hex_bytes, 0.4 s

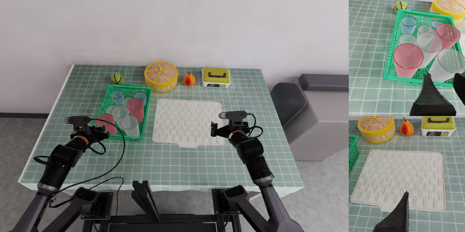R 226 653 401, -9 61 79, 99 3 10, 96. L -299 674 383, 6 62 79, 99 -10 0, 35. Camera 926, 2 83 56, 100 -3 0

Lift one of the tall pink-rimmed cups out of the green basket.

93A6E686D8537627A50CD91B8F28587DB77D8CDA88
